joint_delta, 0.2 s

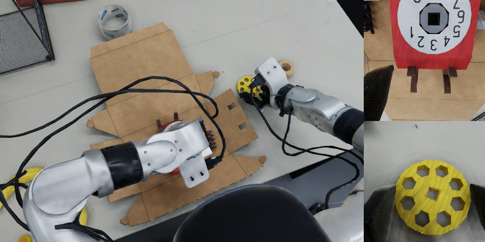R joints -48 -74 67 14 82 4 7, 356 -241 10, 73 26 -64, 34 -94 0, 61. L joints -109 34 -96 -12 13 9 -70, 275 -8 78, 34 0 -94, -6 100 -2, 80. Camera 94 45 674, 34 -13 -93, -36 -93 0

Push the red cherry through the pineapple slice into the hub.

R500500500500500500500459 L533685542355454587516502
